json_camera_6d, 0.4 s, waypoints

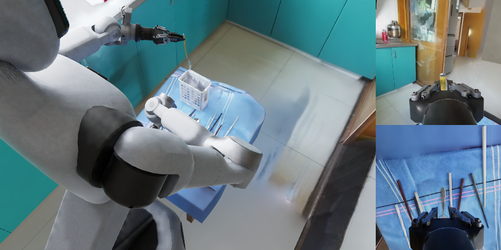R -38 34 1230, 20 28 94, -81 -49 32, 26. L -23 -355 1134, 98 6 20, 8 76 -64, 14. Camera 1136, 0 -55 -84
{"right": {"position": [-0.038, 0.034, 1.230], "rotation": [-0.554, 0.822, -0.131, -0.808, -0.494, 0.322], "gripper": 0.026}, "left": {"position": [-0.023, -0.355, 1.134], "rotation": [0.191, -0.643, -0.742, 0.083, 0.764, -0.640], "gripper": 0.014}}

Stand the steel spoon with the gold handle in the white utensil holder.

{"right": {"position": [-0.045, 0.064, 1.265], "rotation": [-0.554, 0.822, -0.132, -0.808, -0.493, 0.323], "gripper": 0.025}, "left": {"position": [-0.017, -0.273, 1.251], "rotation": [0.198, -0.646, -0.737, 0.084, 0.760, -0.644], "gripper": 0.000}}
